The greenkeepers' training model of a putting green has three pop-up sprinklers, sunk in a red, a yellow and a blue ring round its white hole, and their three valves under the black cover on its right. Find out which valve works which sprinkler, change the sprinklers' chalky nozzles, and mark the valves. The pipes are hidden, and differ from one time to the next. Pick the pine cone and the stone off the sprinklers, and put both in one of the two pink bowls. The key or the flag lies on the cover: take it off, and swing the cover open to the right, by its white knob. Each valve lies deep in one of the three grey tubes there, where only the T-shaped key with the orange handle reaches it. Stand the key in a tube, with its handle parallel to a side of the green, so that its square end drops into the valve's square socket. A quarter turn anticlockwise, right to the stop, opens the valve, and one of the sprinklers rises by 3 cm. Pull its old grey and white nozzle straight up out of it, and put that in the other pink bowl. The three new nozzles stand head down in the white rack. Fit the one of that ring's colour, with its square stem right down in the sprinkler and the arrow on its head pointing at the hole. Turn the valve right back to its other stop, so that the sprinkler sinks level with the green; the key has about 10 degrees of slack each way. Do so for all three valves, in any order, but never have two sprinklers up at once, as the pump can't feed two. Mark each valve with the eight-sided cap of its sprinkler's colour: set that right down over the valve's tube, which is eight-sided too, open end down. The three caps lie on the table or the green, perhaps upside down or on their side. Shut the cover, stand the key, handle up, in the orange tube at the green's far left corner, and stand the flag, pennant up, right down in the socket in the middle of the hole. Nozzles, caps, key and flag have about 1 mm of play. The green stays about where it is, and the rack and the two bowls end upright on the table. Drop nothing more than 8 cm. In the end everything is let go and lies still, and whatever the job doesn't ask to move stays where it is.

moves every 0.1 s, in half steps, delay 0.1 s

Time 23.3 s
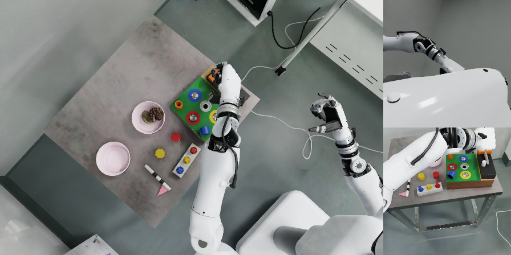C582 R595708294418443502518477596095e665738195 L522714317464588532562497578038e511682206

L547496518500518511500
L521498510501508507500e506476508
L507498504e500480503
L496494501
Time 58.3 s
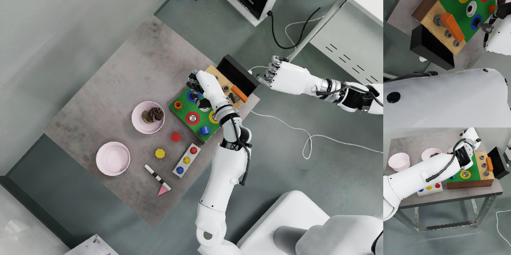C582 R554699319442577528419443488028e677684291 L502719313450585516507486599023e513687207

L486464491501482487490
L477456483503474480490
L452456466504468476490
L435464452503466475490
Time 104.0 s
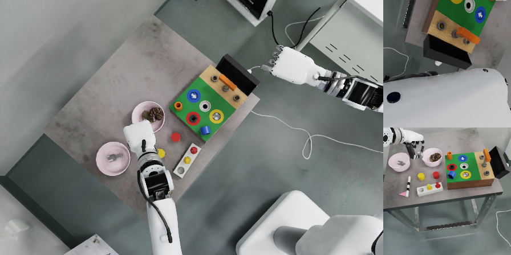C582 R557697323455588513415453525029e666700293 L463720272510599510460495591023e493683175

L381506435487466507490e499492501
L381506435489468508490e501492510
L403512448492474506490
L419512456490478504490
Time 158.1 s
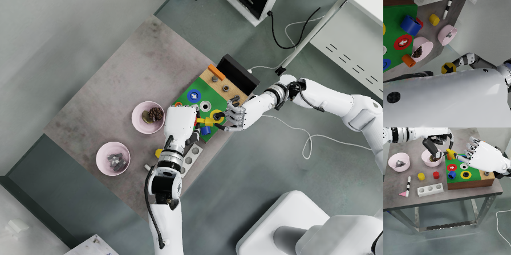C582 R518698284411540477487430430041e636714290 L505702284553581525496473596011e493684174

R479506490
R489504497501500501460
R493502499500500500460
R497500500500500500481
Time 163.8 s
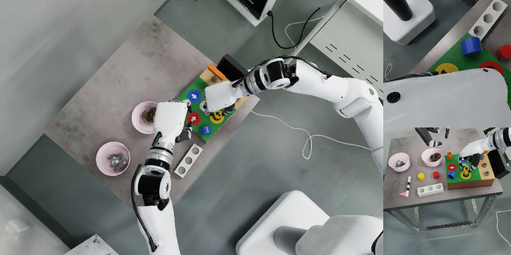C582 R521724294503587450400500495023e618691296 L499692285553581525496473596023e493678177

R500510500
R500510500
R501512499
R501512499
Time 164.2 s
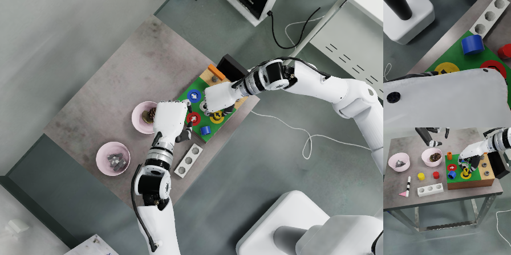C582 R521726294503587450400500495023e618692296 L499692285553581525496473596023e493678177

R501508499
hold
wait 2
R500500500500500500522
R500498500500500500522
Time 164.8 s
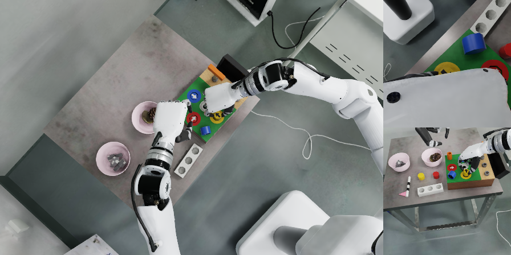C582 R522728294503587450400500495023e618693296 L499692285553581525496473596023e493678177

R500496500500500500515
R499494501500500500505
R500488503
R499480504
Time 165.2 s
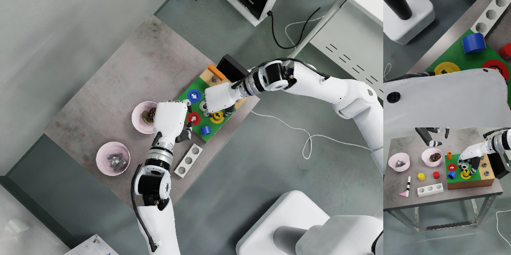C582 R522727294503587450400500495036e618693296 L499692285553581525496473596023e493678177

R499462513504502504500
R499444518508502508500
R500440528521506521500
R503442537534512531500
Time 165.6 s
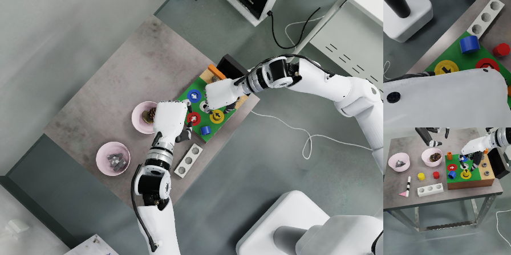C582 R521720296498589455400495496036e621691297 L499692285553581525496473596023e493678177

R510454541545510540500
R513466547556506545500
R515478547559496543500
R517486545559486537500
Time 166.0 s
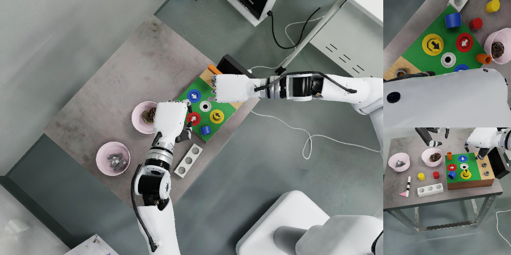C582 R520708305466594491406466492036e634694299 L499692285553581525496473596024e493678177

R515492547558476530500
R514496548558468521500e545514494
R513498555554458511500e521494501
R511506554549450504500
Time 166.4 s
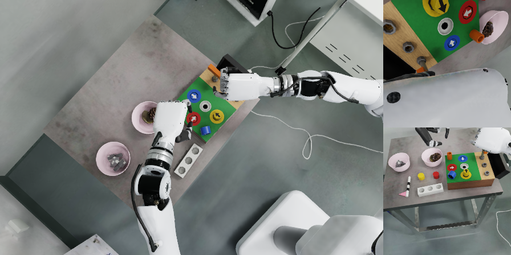C582 R522705313445581520422458454036e644696298 L499692285553581525496473596024e493678177

R508494557544452499500
R504486552540454494500
R496476538527466496500
R490470524517478500500
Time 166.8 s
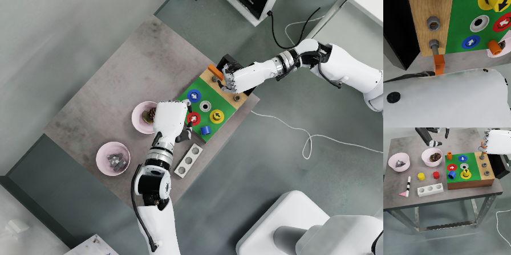C582 R525709322440576523444480420036e640689300 L499692285553581525496473596024e493678177

R489476511510490501500
R492482506e492480503
R496490501e499486501
R499484507
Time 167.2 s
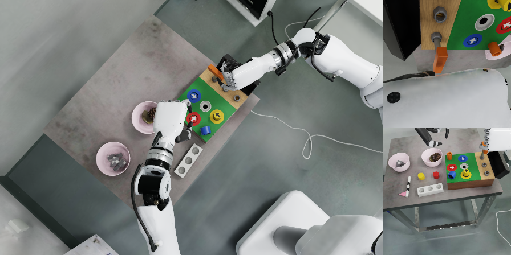C582 R523707323439576522450485414036e635685301 L499692285553581525496473596024e493678177

R500488506
R500492503
R500492503
R499492501
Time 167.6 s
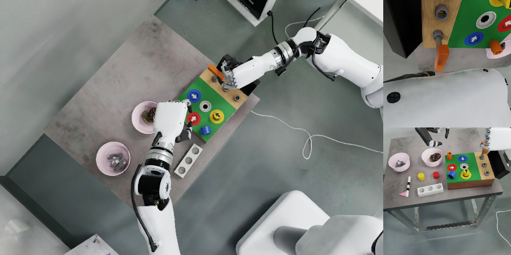C582 R523706324439576523450485415036e635684301 L499692285553581525496473596024e493678177

R499492501
R499492501
R499492501
R499492501
R499494501
R499496501
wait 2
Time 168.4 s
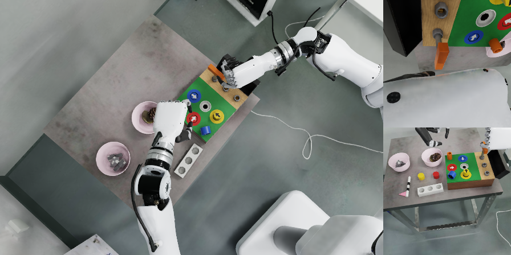C582 R523706324438575523450485415036e635684301 L499692285553581525496473596024e493678177

hold
R496510504500502500500
R492522508500504500500
R487544510499506499500
R484558513
R487550507
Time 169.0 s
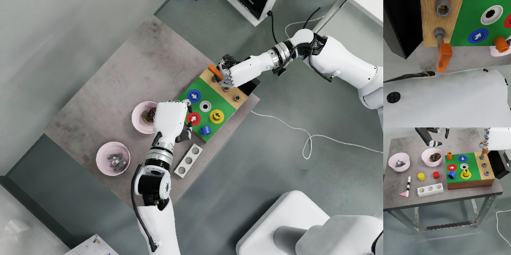C582 R521710326438574525447485416036e634686301 L499692285553581525496473596024e493678177

R492532500
R496518499500500497462
R499514499500500497462
R499508499500500500488
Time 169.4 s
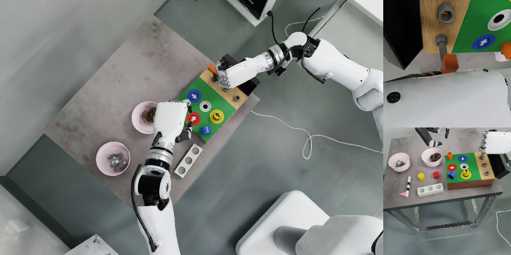C582 R520715327439575525447485417016e631688300 L499692285553581525496473596024e493678177

R500508497500500500488
R500508497500500497488
R500508497
R500508497
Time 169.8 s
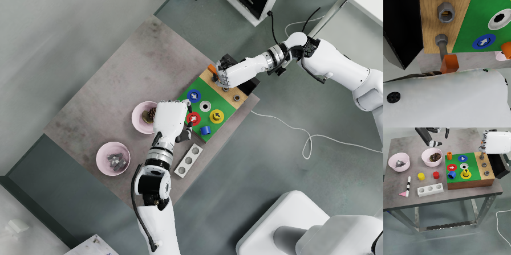C582 R520715327439575526447485417016e631688300 L499692285553581525496473596024e493678177

R501508499
R501508499
R500508497
R500508497
R500508497
R501508499500504500490
R501506499500510500490
R504506499499520499490
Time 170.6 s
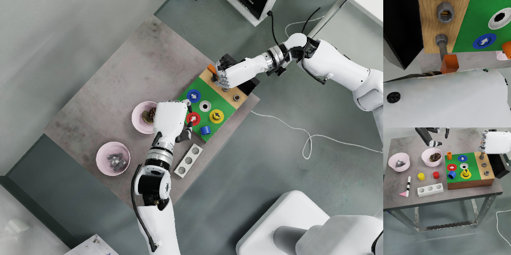C582 R519715327439575527445485418016e632689300 L499692285553581525496473596024e493678177

R504506499499528499490
R506506497500536500490
R507506496500540500490
R508506494500542500490
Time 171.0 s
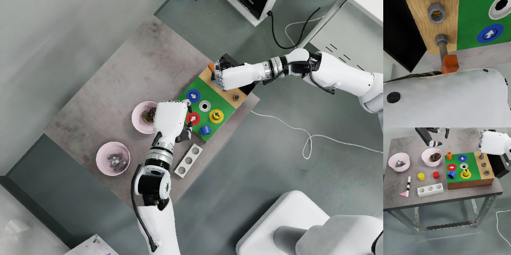C582 R519715328448575541427485434016e638693299 L499692285553581525496473596024e493678177

R507506496500542500490
R504508496500542500490
R500508494499542499490
R499506493499542499490
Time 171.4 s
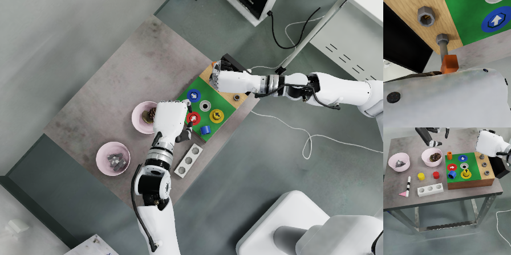C582 R520715328463574556409485461016e639698298 L499692285553581525496473596024e493678177

R497504492500542500490
R496504490500542500490
R494504489500542500490
R493504490499540501490
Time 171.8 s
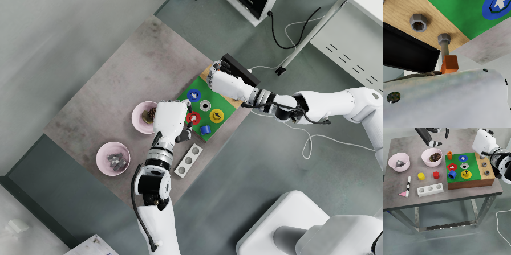C582 R521715328484574565401485492016e628703295 L499692285553581525496473596024e493678177

R492504492499540501490
R492504492497542500490
R492504489497544500490
R492504489499542499490
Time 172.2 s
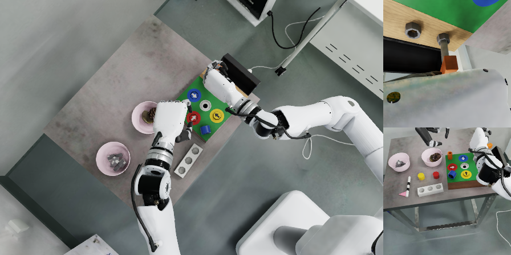C582 R521715328505574567404485524016e613706289 L499692285553581525496473596024e493678177

R490504490499542499490
R492502492499540501490
R490502490499536501490
R492502492497530500490
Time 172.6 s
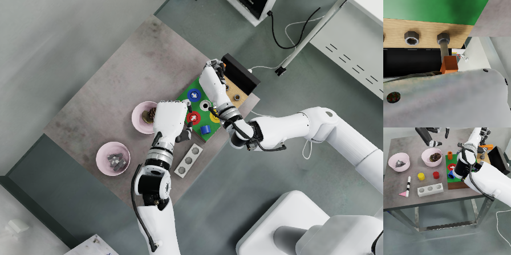C582 R522715328525574562416484553016e597704280 L499692285553581525496473596024e493678177

R492502492497524500490
R492504492499516501490
R493504493499510501490
R494504494
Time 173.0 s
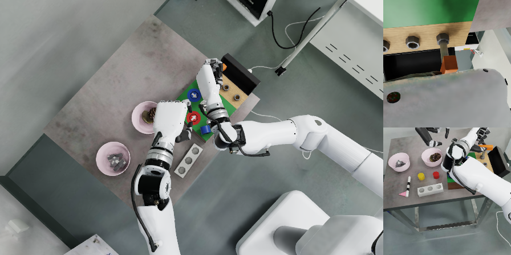C582 R521715328535574557426485566016e588701273 L499692285553581525496473596024e493678177

R494504494
R497504494
R497504494
R496504496
R496504496
R496504496
R496504496
R497504497500496500490 L490504487501496507500
R497502497500494500490 L480508472503490514500
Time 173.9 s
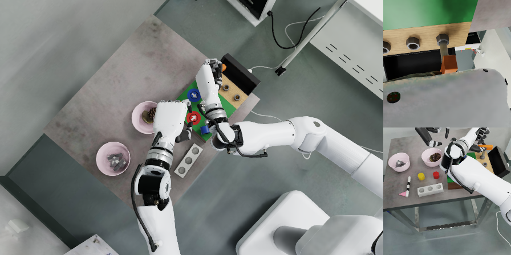C582 R521715328536574556427485567016e587700273 L499692284552582525496473596024e493678175

R499502499499488499490 L458518438506480525500
R499500501500484497490 L442524414508474537500
R501490504501486499490 L435528404507472541500
R501480504500490500490 L438530404506472540500
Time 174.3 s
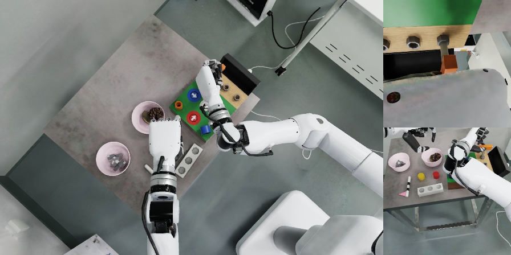C582 R521714327532574559422486560016e590701275 L489694272528589536488466593024e490679159

R501462504 L455526426506480528500
R501446504 L472520449503488517500
R500444503 L486512475500494508500
R499452501 L494506492
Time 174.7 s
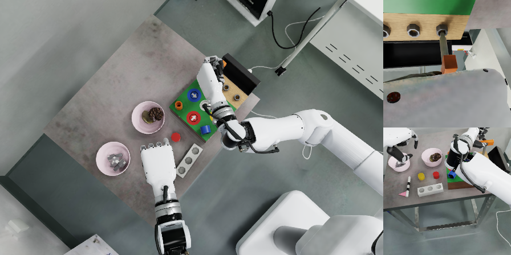C582 R521707328530574560420486558016e591699278 L481698259507590542483459590024e491680143

R493470496501494501490 L500504497
R484482487501488501490
R462488470501474499490
R442488456501460499490
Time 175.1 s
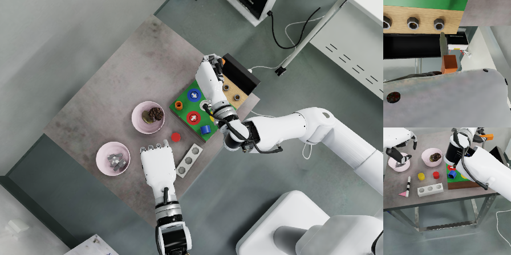C582 R518702325526574562416486552016e591697279 L481698259506591542483460590024e491680142

R424486438500444500490
R415486429499436499490
R415488432500438500490
R421488438500444500490
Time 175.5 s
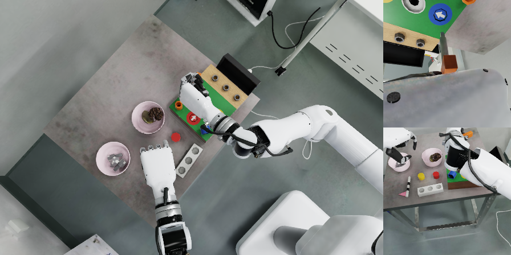C582 R501699311499574567402487513016e593697281 L481698258506591542483460590024e491680142

R442496453501458499490
R459502470503470500490
R480510489500484500490
R497512500
